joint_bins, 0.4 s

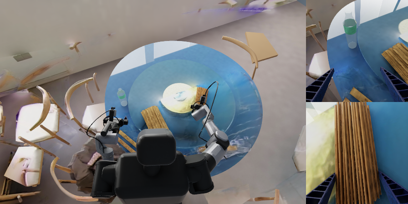R joints -46 -49 42 -59 -33 43 -39, 570 -431 14, 62 -25 -74, -36 -93 0, 89. L joints -7 8 8 -139 14 83 93, 440 224 191, 82 -11 -56, -14 -99 0, 103. Camera -129 -11 1348, 50 -2 -86, -5 -100 -1

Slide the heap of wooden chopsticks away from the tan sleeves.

126 131 129 136 129 120 126 208 128 128 128 128 128 128 128 255
